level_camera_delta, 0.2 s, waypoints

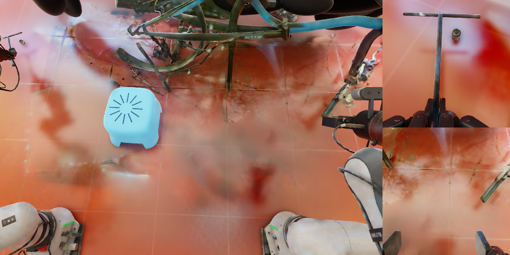R 448 651 254, 1 88 47, 100 0 -1, 89. L -915 947 706, -21 85 48, 91 0 41, 11. Camera 1034, -1 94 33, 100 1 0

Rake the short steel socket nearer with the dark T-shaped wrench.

L487530527500500500489
